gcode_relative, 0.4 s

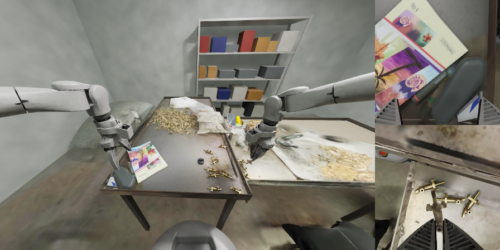R 476 -360 60, -1 -1 -100, 97 23 -1, 9. L 434 366 121, 0 0 -100, -100 6 0, 110. Base. Camera 49 25 573, 84 0 -54, 0 -100 -1

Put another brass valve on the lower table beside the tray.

T1 G91 G1 X-18.7 Y-26.8 Z-63.7 A0.3 B-0.7 C0.3 S0.0
T2 G91 G1 X0.0 Y0.0 Z0.0 A0.0 B0.0 C0.0 S109.6
